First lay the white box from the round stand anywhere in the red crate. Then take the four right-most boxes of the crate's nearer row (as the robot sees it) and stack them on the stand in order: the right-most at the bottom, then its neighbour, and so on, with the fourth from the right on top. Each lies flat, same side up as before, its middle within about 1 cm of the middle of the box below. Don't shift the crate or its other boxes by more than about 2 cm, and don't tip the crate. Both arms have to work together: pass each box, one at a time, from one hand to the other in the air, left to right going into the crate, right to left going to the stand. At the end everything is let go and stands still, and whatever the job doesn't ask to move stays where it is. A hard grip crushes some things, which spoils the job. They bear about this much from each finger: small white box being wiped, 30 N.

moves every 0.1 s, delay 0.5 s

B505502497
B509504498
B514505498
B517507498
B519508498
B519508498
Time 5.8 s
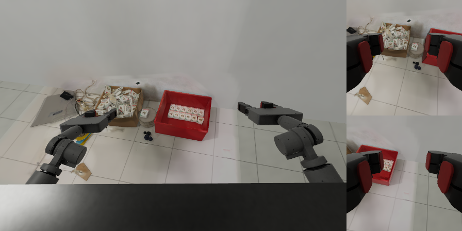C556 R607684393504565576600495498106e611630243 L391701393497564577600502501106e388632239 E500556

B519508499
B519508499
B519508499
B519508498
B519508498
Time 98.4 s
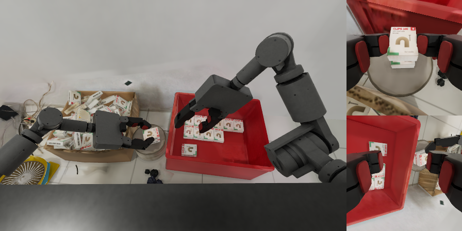C555 R518661349454589499411454496106e593599299 L467696357576561521524503403041e367618267 E500556

L499504499
L499505500500500499490
L499505500
L500504500
L499505499
L499504499
L499504500
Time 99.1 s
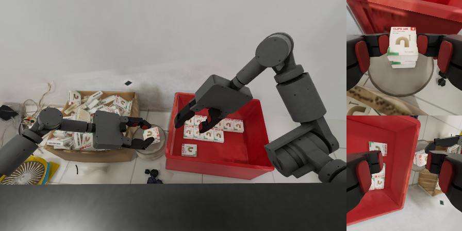C555 R518661349454589499411454496106e593599299 L467697357576561521524504403041e367618267 E500556

L499505500
L499504500
hold
hold
hold
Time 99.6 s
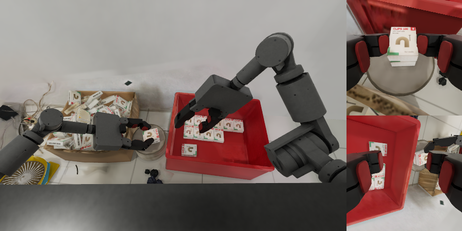C555 R518661349454589499411454496106e593599299 L466699357577561521524504403041e368618267 E500556

hold
L500501500500499499540
L500501500500499499540
L500500500500500500540
L501500499500500500532
L500501499500500500540
L500501500499500500512
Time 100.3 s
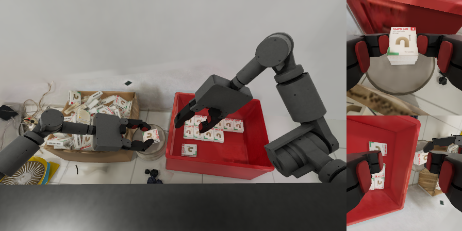C555 R518661349454589499411454496106e593599299 L466700357577560521524504403041e368618267 E500556

hold
hold
hold
hold
hold
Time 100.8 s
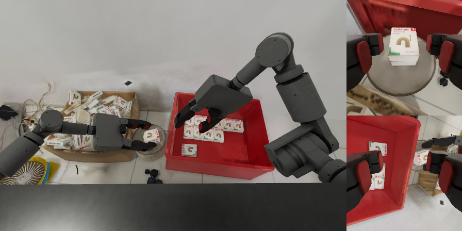C555 R518661349454589499411454496106e593599299 L466700357577560522524503403106e368618267 E500556

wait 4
L498494501e497499499
L494478502500501501500e490495501
L490461500500502503500e482489503
L486453497500502505500e477485504
L484455493500502507500e476483504
L485464491500501507500e480485504
L490477493500501504500e487490502
L495492497e495496501
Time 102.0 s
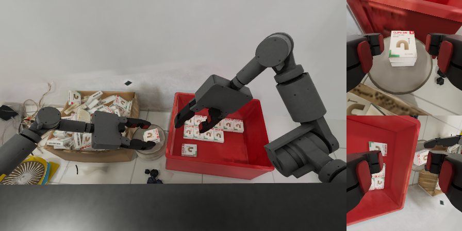C555 R518661349454589499411454496106e593599299 L465694357577561520523502403106e366616268 E500556

L498499499
hold
hold
hold
hold
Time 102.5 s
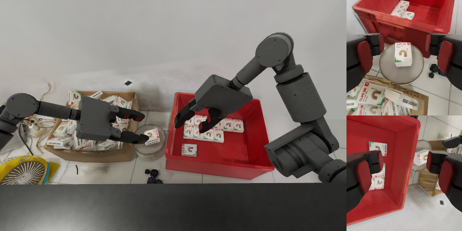C555 R518661349454589499411454496106e593599299 L460674354572567519521505402106e357610270 E500556

R501502500e500501499
R502505501502498499500e501502499
R503510503503494498500e501501499
R505516504504491497500e501500500
R507522505505490496500e502502499
R510526506507488496500e502503498
R513530508507485495500e503503498
R516533508507483494500e502501499
R518535508508482493500e502502498
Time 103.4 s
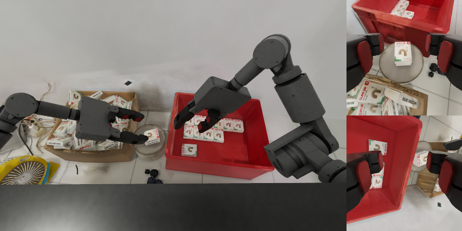C555 R518664350455589499411455489106e593599298 L459674354572567518521504402106e356610270 E500556

R521537510509481493500e503503497
R525540509508480492500e503503497
R528540509508479492500e503502498
R530539509507478492500e503502498
R533539509507478491500e502502498
